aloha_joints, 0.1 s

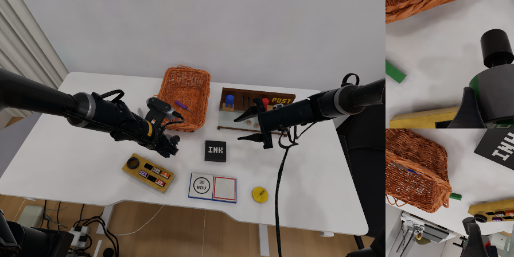R joints 0 120 -60 69 52 9, 359 -145 161, 9 73 -67, -88 -26 -40, 49. L joints -37 107 -47 14 8 -25, 298 81 137, 33 -23 -92, -48 -88 5, 56. Camera -1 -35 681, 55 6 -83, 10 -99 0
[-0.645, 1.873, -0.820, 0.248, 0.140, -0.440, 0.56, 0.006, 2.088, -1.054, 1.203, 0.909, 0.163, 0.49]

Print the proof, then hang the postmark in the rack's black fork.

[-0.654, 1.958, -0.816, 0.464, -0.255, -0.287, 0.43, -0.002, 2.099, -1.040, 1.210, 0.937, 0.177, 0.48]
